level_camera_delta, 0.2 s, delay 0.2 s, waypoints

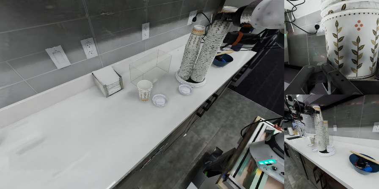R 409 164 670, -3 30 95, -100 -7 -1, 63. Camera 579, 0 74 68, 100 0 0

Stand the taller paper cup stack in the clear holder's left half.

R474407438503487499460
